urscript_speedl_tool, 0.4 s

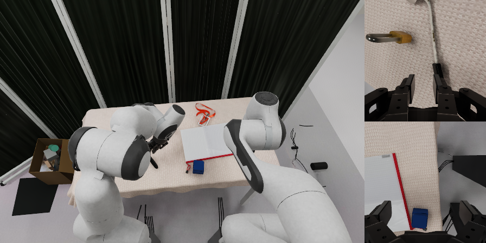R 264 842 438, 2 100 1, 0 1 -100, 85. L -167 1064 527, -46 86 -20, 79 51 35, 25. Camera 1156, 0 83 56, 100 0 0

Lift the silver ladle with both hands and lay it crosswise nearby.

speedl(in_tool([0.000, 0.000, 0.000, 0.00, 0.00, 0.00]), a=5) # right
rq_move(0) # right
speedl(in_tool([-0.006, 0.021, 0.015, 0.07, -0.16, -0.23]), a=5) # left
rq_move(181) # left
